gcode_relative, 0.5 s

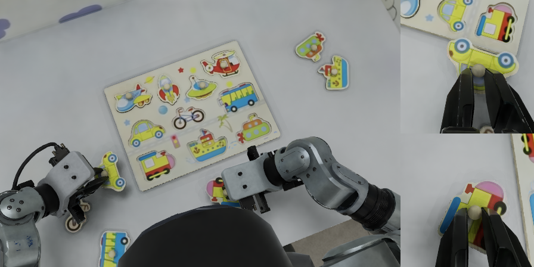R 146 -66 54, -2 66 -75, 100 -1 -3, 12. L 245 146 58, 23 -65 -73, -94 -33 0, 12. Camera 107 3 712, 23 -8 -97, -32 -95 0

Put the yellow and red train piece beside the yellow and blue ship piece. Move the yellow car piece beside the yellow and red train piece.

T1 G91 G1 X27.0 Y-124.6 Z0.1 A0.1 B-0.1 C-23.9 S0.0
T2 G91 G1 X-42.7 Y-76.9 Z0.3 A0.1 B0.3 C-12.1 S0.0
